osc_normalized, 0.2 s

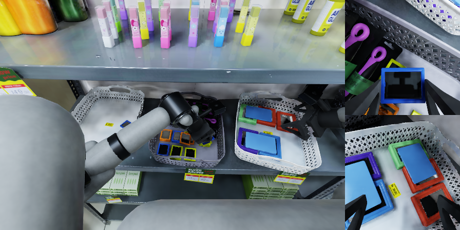R 457 -338 129, 64 38 -67, 68 -69 26, 86. L 451 -58 48, 19 -51 -84, -92 -38 3, 51. Base. Camera 64 62 547, 70 0 -72, 0 -100 0

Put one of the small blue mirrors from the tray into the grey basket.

[0.000, 0.000, 0.000, 0.000, 0.000, 0.000, -0.94, 0.018, 0.017, -0.078, 0.007, -0.008, 0.015, 0.16, 0.000, 0.000, 0.000]
